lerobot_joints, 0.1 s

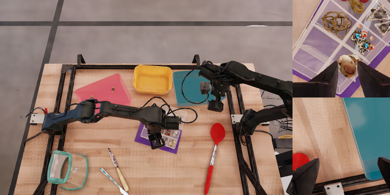R joints -34 75 58 -73 1 -22, 117 -296 141, 1 0 -100, 98 -22 1, 70. L joints -2 142 122 -71 0 -18, -23 -15 44, 1 -1 -100, -96 -26 -1, 22. Camera -294 14 1052, 41 0 -91, 0 -100 0
{"right_j1.pos": -34.0, "right_j2.pos": 75.1, "right_j3.pos": 57.8, "right_j4.pos": -72.9, "right_j5.pos": 0.6, "right_j6.pos": -22.1, "right_grip.pos": 88, "left_j1.pos": -2.4, "left_j2.pos": 141.7, "left_j3.pos": 122.3, "left_j4.pos": -71.1, "left_j5.pos": -0.1, "left_j6.pos": -18.0, "left_grip.pos": 28}

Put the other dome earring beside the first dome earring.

{"right_j1.pos": -34.0, "right_j2.pos": 75.1, "right_j3.pos": 57.8, "right_j4.pos": -72.9, "right_j5.pos": 0.6, "right_j6.pos": -22.1, "right_grip.pos": 88, "left_j1.pos": -2.4, "left_j2.pos": 141.8, "left_j3.pos": 121.2, "left_j4.pos": -69.8, "left_j5.pos": -0.1, "left_j6.pos": -17.9, "left_grip.pos": 44}
